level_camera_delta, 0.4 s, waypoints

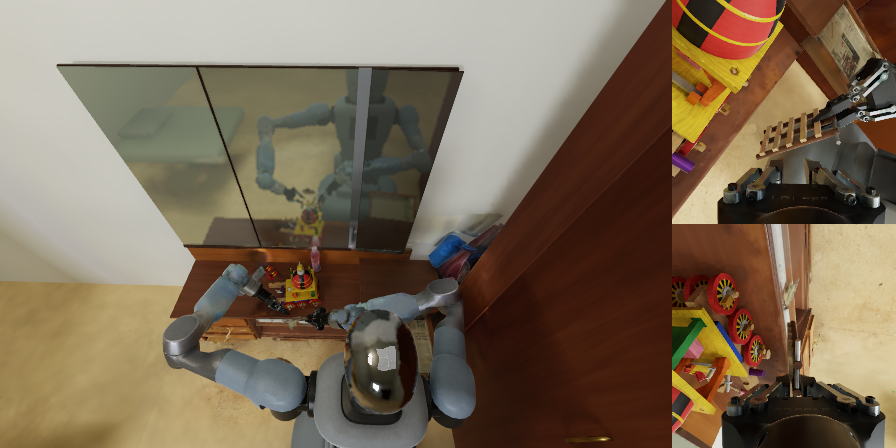R -135 1211 481, -68 68 27, -11 26 -96, 12. L -225 1190 504, 66 71 -24, 40 -61 -68, 23. Camera 1340, 0 75 66, 100 0 0

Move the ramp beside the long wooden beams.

R512497495534478489488 L510504502490487492499
